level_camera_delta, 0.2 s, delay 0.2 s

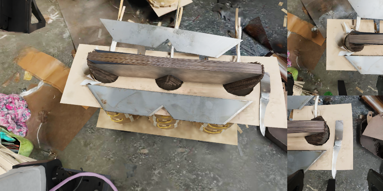R 288 346 175, 7 88 47, 99 0 -15, 71. L -250 264 261, 5 90 44, 99 0 -11, 90. Camera 559, -7 92 38, 100 8 0

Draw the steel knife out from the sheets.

R502546511513507497490
